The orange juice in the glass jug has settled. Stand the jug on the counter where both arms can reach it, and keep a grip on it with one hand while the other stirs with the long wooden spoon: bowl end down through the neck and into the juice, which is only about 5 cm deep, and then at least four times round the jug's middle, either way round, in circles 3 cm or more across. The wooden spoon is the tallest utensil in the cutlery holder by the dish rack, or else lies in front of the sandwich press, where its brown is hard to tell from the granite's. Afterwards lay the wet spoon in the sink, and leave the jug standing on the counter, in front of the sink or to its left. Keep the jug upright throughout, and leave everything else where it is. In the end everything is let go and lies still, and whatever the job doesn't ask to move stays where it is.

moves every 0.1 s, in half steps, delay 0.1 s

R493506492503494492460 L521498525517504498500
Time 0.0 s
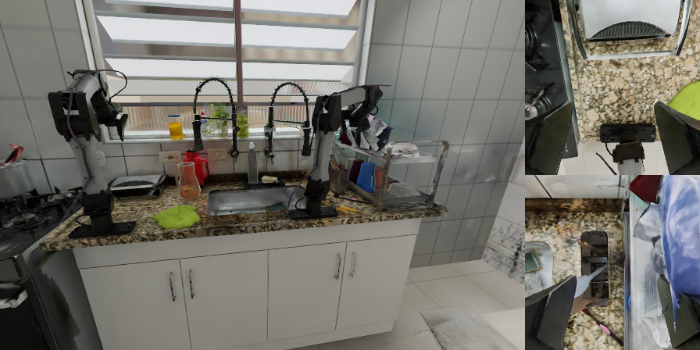C517 R612534540489554583599498514087 L334536496492588547599502514087

R487512484507488485460 L541496548534510499500
R473516473510482477467 L583506553547520496500
R462502467514478470490 L620502551556528493500
R452494457520476465494 L641500550564534490500
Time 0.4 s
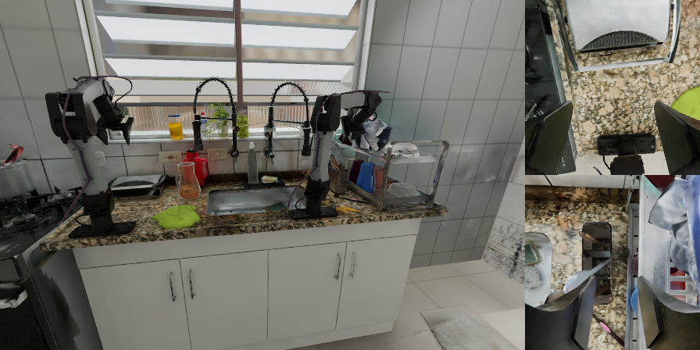C517 R609541538487556581598496519042 L341541499495584554600501507087

R447500451520472465500 L646496554567536487500
R443512447520470468500 L647496560568536485500
R441516448520470468500 L648492564568534482500
R440518450520470468500 L648490561569534481500
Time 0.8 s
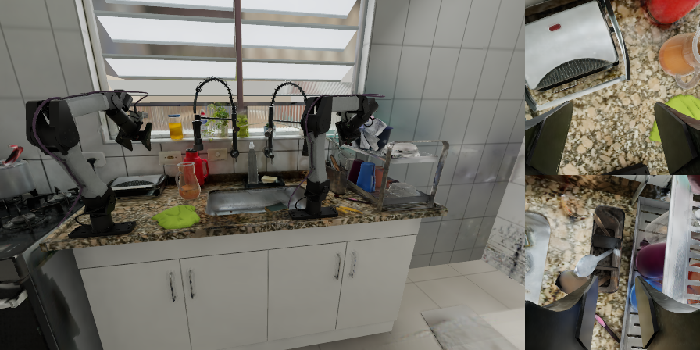C517 R602547529486555582594482528039 L365548502514569571599498483087

R439518452521472471500 L645484559569532481500
R448510459520474472500 L640490549563532481500
R453508466517476478500 L636496541558530482500
R458506472515480484500 L608498532546524483500
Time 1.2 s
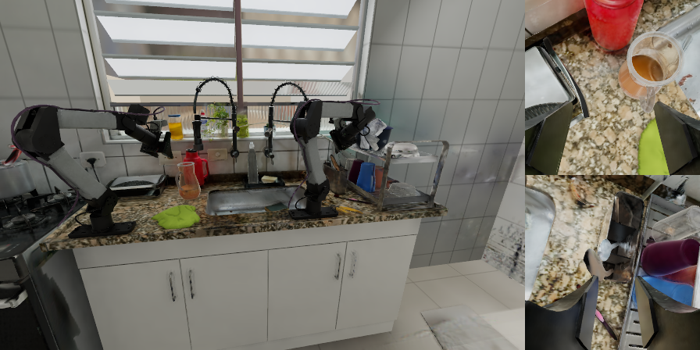C517 R595552521485553584588468536039 L389557506535552578592499460087

R455508472512484491500 L584500526534518486500
R461502479508488496500 L549484526527508488500
R466494488507490501500 L528474522520502491500
R472490493508492503500 L514468518517500491500
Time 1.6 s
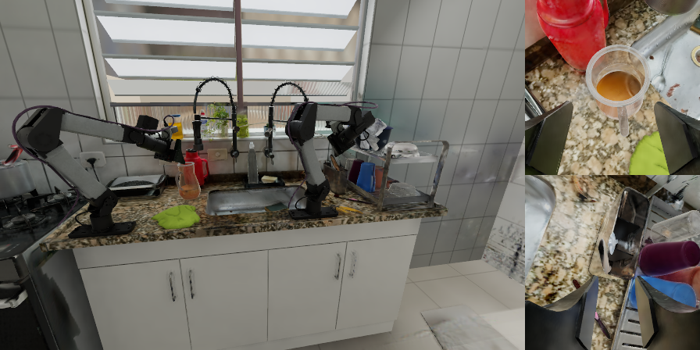C517 R593555517485552584583460540039 L401562507545543579587500450087

R474490495505494507500 L509472515513498493500
R474492495507496508500 L507478511512500494500
R474492495505496509500 L505482509509500495500
R478492495505498507500 L505486507508500496500
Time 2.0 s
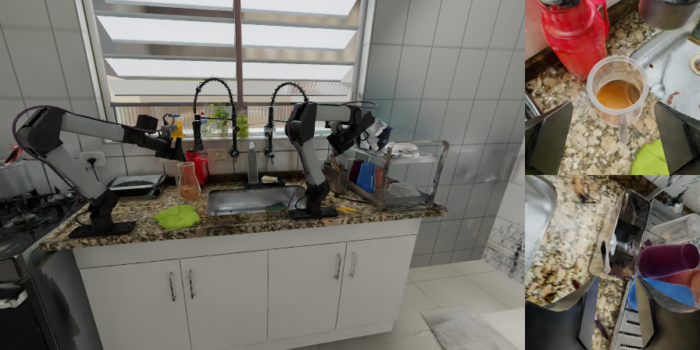C517 R592555517483551585582459541039 L402560509545538581587501451087

R484494498503498505500 L503492502
R490496500 L502496501
hold
hold
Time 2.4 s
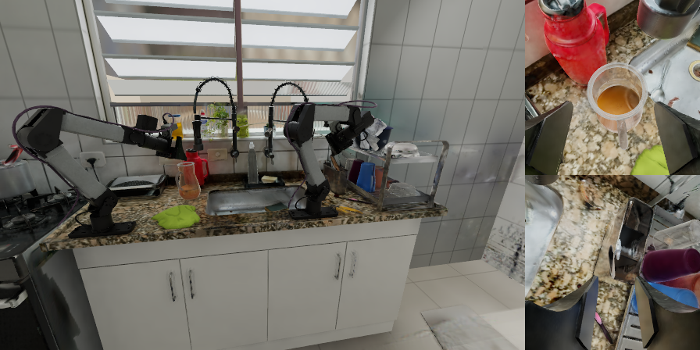C517 R589553517481548585582460541039 L402558509546535582587501451087

hold
hold
R505510507500498497491 L503508500
R509518515499498494491 L506516499501502498500
R508524519499496494495 L509518502504502498500
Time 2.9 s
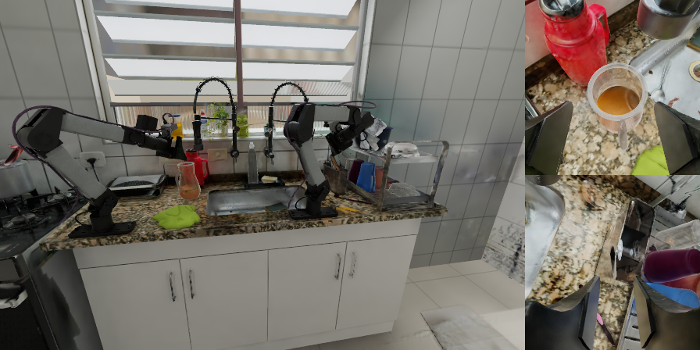C517 R589554517481549585583461541033 L403559509546535582587501451087

R511524524499494492500 L509516505505502497500
R512524527499494492500 L513522513507502495500
R513526526499496492500 L515534520505502497500
R516528525498498493500 L515552522501500498500
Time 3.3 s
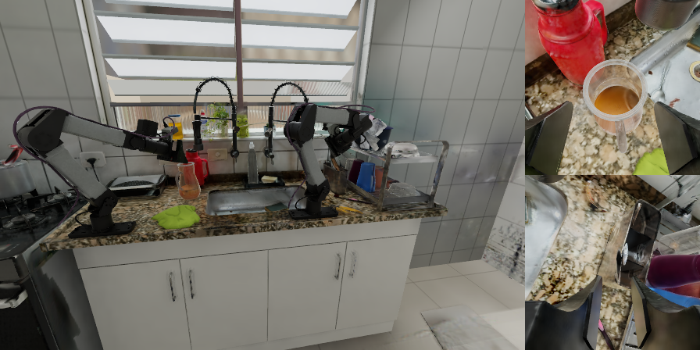C517 R588558518478548585581460544031 L403563510547533582587501450087

R517526524497500495500 L515558522499500502500
R519522525497502495500 L517540524
R520522523497504495500 L517522526
R520522523497504495500 L518510529
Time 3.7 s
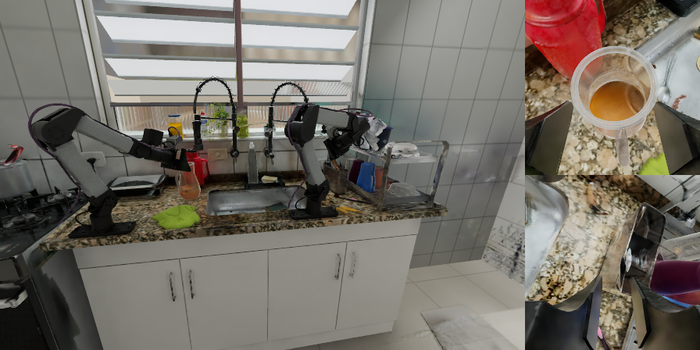C517 R587561521476548584580460545031 L405573512546536581587501450087

R521522522497504495500 L518508529
R519522521495504496500 L517512526501500498500
R515524520494504495500 L516512525
R515518517494504495500 L512502520
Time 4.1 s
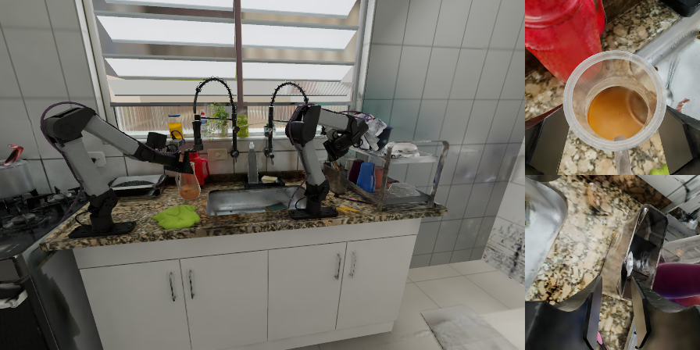C517 R587563523475548584580460546031 L407577515546537581587501450087

R516514512494504495500 L510492516
R520508511497504495500 L507484513
R518508509497504495500 L509486512
R518508509497504495500 L507488511
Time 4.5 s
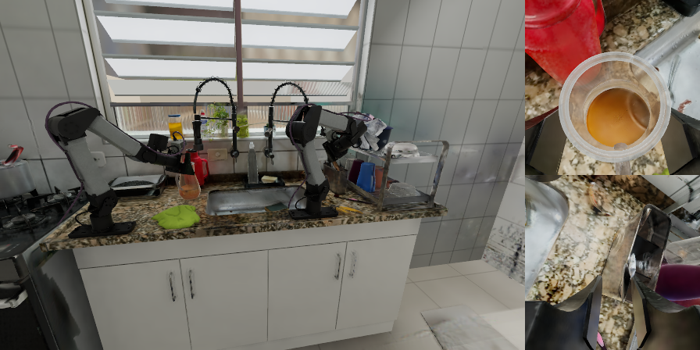C517 R586564523475548584580461546031 L408578516546536581587501450087

R518508509497504495500 L505490509
R515508507495504496500 L505488509
R511504506 L505488507
R506500502 L502494504
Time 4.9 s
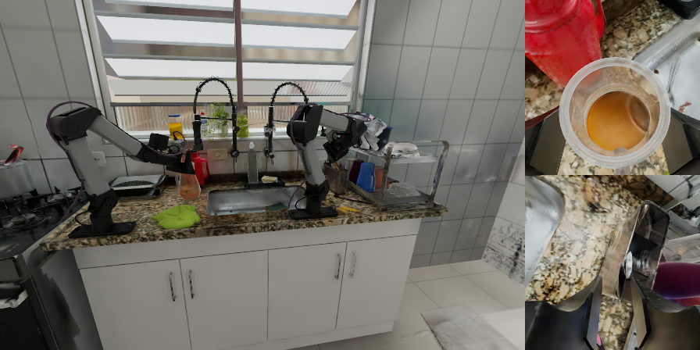C517 R588565524477550584580460546031 L408577517546535581587501450087

R504498501
hold
hold
R500496500
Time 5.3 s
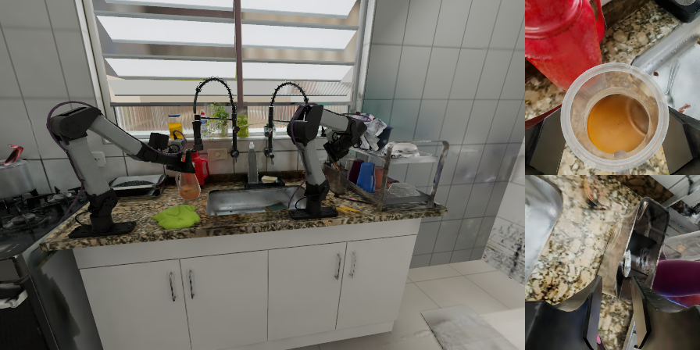C517 R589566524478551583580460545031 L409576518546535582587501450087

R500496500
R500496500
R500496500
R500496500
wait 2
R502494501501498498470 L498502499499500502460
R505494504501498498470 L500500500499500502460
R503494502501498498485 L497502500499500502460
L497500500499500502460
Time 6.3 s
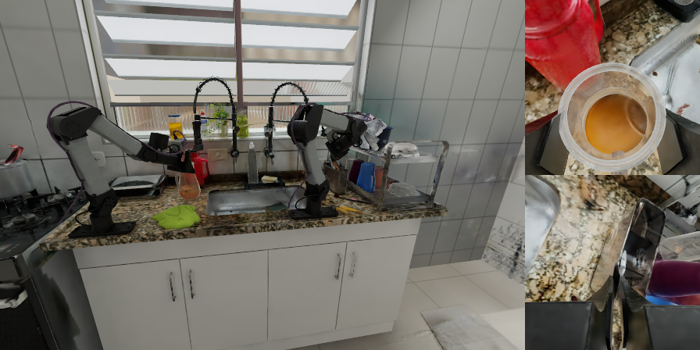C517 R589565525478550584579459545005 L409577518547535581586501450076

R495502496499500504500 L497506498496500502460
R492504494497502508500 L498512493493500505490
R483490492497500508496 L496502492492500504490
R476474489497500508496 L495492491491500505490
R467456484495500509496 L495472491492500504490
